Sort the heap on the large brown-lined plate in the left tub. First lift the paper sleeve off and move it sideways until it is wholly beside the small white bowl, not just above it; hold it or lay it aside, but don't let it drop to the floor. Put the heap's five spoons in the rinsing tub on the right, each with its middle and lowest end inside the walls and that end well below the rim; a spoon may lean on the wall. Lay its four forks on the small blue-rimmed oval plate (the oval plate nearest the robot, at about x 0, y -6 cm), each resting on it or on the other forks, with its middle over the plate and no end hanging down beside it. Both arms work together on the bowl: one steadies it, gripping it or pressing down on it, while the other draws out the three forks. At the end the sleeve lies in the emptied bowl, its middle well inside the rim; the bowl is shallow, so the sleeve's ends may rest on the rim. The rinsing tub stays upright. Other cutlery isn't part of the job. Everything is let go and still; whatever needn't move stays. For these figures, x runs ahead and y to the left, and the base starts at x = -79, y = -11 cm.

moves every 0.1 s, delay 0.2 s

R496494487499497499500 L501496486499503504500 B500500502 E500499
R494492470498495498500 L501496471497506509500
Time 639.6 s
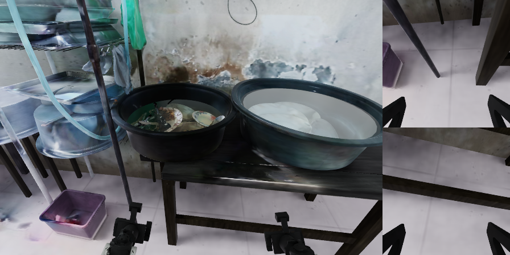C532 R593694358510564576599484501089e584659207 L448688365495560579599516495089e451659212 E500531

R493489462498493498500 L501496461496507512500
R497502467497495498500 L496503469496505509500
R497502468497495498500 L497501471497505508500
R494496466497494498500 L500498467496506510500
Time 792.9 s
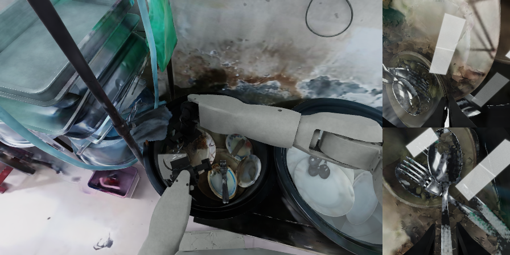C560 R497684332482597482426499567023e599605292 L495687305492592538531539413004e470647181 E497560

R498505498
R498505497
R498505497
R498505498
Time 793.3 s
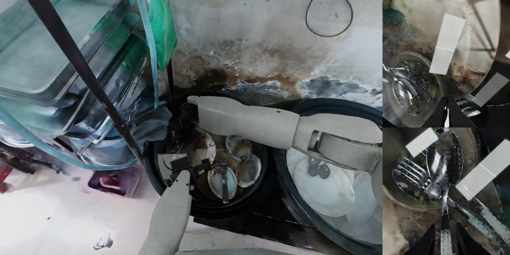C560 R497686332482597482426499567023e598605291 L495687305492592538531539413004e470647181 E497560

R499503499
hold
R499499499500500500494
R500498500500500500494
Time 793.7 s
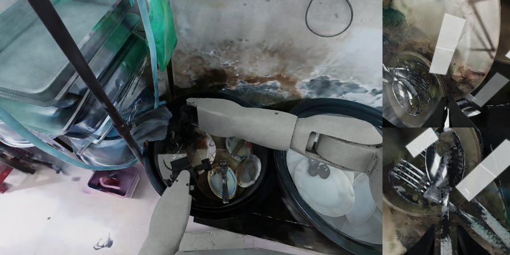C560 R496688331482597482426499567023e597606291 L495687305492592538531539413004e470647181 E497560

R499498499500500500489
R499499499500500500490
R500499500500500500492
R500499499499500500494
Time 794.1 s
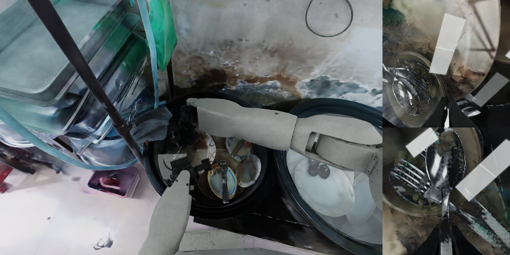C560 R496688331482597482426499567012e597606291 L495687305492592538531539413004e470647181 E497560

R500498499500500500495
R500499499500500500495
R500499500500500500504
hold
hold
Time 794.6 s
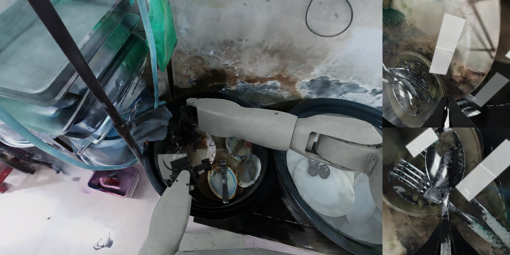C560 R496688331482597482426499567010e597606291 L495687305492592538531539413004e470647181 E497560

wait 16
R500498500
hold
hold
hold
R502489502
R503479503
R516467514
R530460527
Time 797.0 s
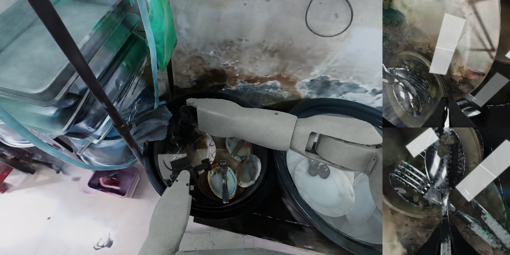C560 R496687330483597481425500567010e598605291 L495687305492592538531539413004e470647181 E497560

R544455534501500501500
R552458530502499501500
R555463515501496501500
R556464509501495501500
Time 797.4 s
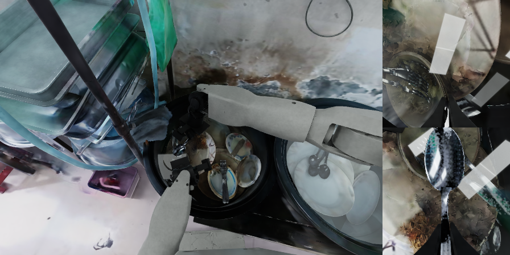C560 R506674337482597481424499566010e607599292 L495687305492592538531539413004e470647181 E497560

R556466505500495501500
R558466506501495501500e546482484
R558465508501496502500e545481482
R557465506501496502500
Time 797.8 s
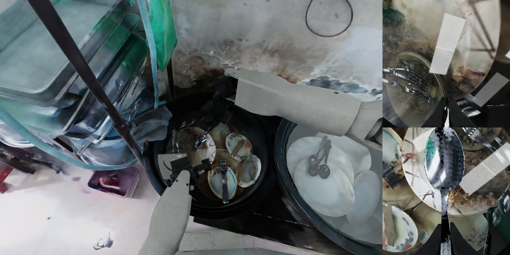C560 R524663339482596480420498560010e622592290 L495687305492592538531539413004e470647181 E497560

R537479504
R516490503
R499495501
R496495500
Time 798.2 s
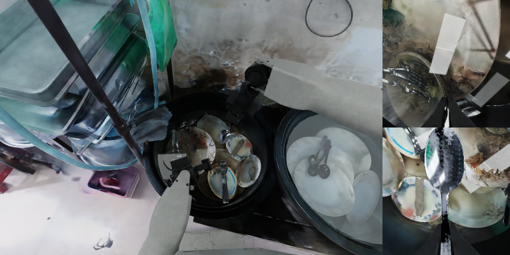C560 R545652340481596480417496556010e637585283 L496687305492592538531539413004e470647181 E497560

R498496500
R500497500
R500497501
R500498501
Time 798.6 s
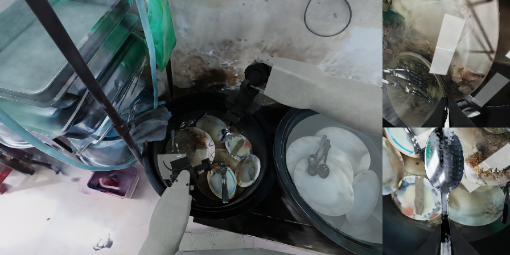C560 R544652341481596480417495556010e638585283 L495687305492592538531539413004e470647181 E497560

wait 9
R500498500
hold
hold
hold
hold
R515497496
R529495492500501499500
R540494490
R545494492501502498500
R543494491
R540494489501502498500
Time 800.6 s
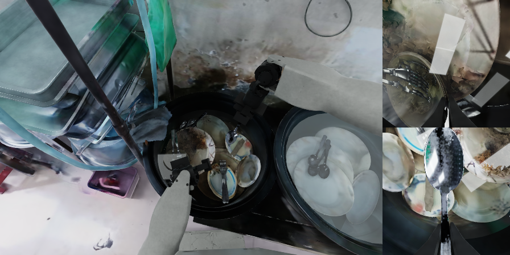C560 R552649338481596480417495556010e644582278 L495687305492592538531539413004e470647181 E497560

R540495489
R540494490500502498500
R541494490
R540494491501502498500
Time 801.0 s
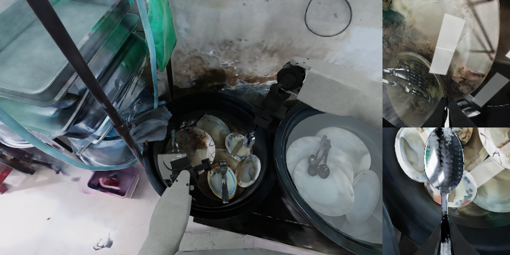C560 R567647334483597481418497557010e653578270 L495687305492592538531539413004e470647181 E497560

R541495490
R541496491
R541497492500502499500
R542497493
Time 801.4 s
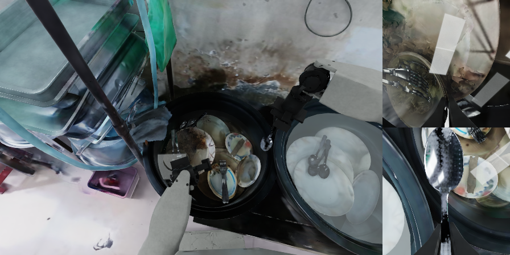C560 R581646330484597482419498559010e661574261 L495687305492592538531539413004e470647181 E497560

R541498493501501498500
R541498494
R540499494
R541500495500502499500
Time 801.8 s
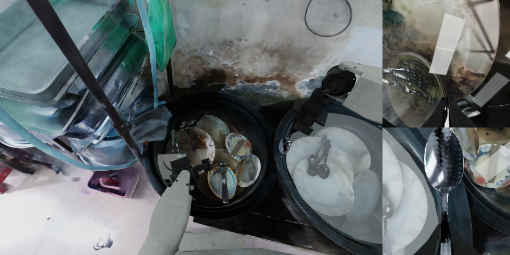C560 R596645327485597483420498560010e668569252 L495687305492592538531539413004e470647181 E497560

R542502496
R543503496
R542504496500501498500
R539511495
